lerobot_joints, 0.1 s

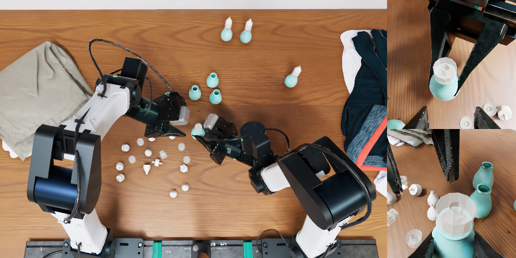R joints 28 108 25 60 -29 -11, 307 8 70, 47 80 -36, 86 -51 -2, 26. L joints -11 110 70 -49 51 85, 309 53 108, -13 -76 -63, -99 14 4, 38. Camera 24 30 908, 33 -1 -94, 0 -100 1
{"right_j1.pos": 28.0, "right_j2.pos": 108.4, "right_j3.pos": 24.5, "right_j4.pos": 60.2, "right_j5.pos": -29.4, "right_j6.pos": -10.9, "right_grip.pos": 28, "left_j1.pos": -11.2, "left_j2.pos": 109.7, "left_j3.pos": 70.2, "left_j4.pos": -49.0, "left_j5.pos": 51.2, "left_j6.pos": 84.8, "left_grip.pos": 40}

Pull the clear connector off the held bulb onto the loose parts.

{"right_j1.pos": 28.0, "right_j2.pos": 108.4, "right_j3.pos": 24.5, "right_j4.pos": 60.2, "right_j5.pos": -29.4, "right_j6.pos": -10.9, "right_grip.pos": 17, "left_j1.pos": -13.6, "left_j2.pos": 111.2, "left_j3.pos": 73.0, "left_j4.pos": -48.0, "left_j5.pos": 54.8, "left_j6.pos": 84.2, "left_grip.pos": 40}
